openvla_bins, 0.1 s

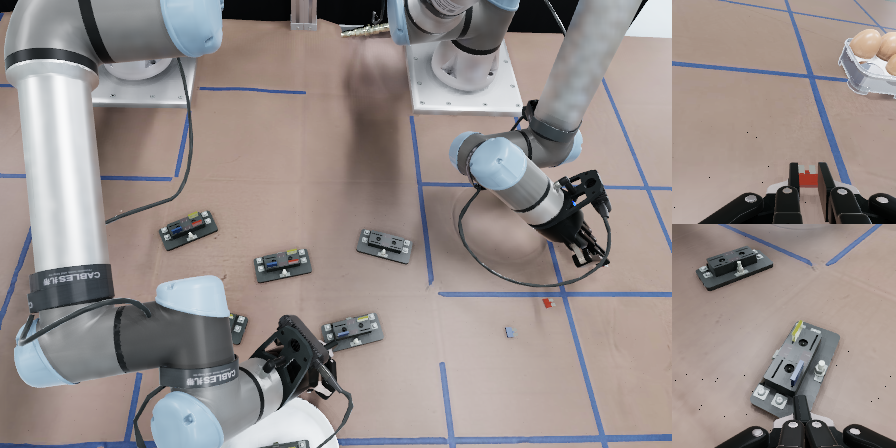R -10 200 783, 51 -7 86, 66 67 -34, 0. L 475 59 871, 76 51 41, -12 72 -69, 16. Camera 798, 6 -50 -86

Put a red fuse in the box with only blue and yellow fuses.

128 128 128 128 128 128 1 126 127 125 119 118 127 0
